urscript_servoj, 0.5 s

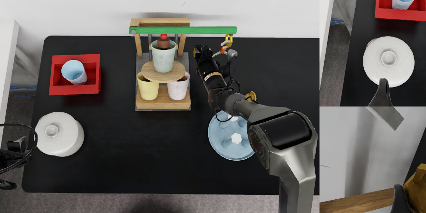R joints 17 136 -72 10 -35 80, 555 -149 115, 88 17 -43, -41 -16 -90, 37. L joints 6 51 -45 -2 55 0, 228 314 327, 55 4 -83, 8 -100 0, 57. Camera 149 -6 859, 28 -1 -96, -2 -100 0
servoj([0.2943, 2.3703, -1.2598, 0.1765, -0.6068, 1.3905]) # right
rq_move(161) # right
servoj([0.0972, 0.8879, -0.7921, -0.0317, 0.9545, 0.0079]) # left
rq_move(110) # left

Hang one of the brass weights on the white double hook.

servoj([0.2731, 2.4150, -1.2722, 0.1373, -0.6281, 1.4132]) # right
rq_move(195) # right
rq_move(107) # left
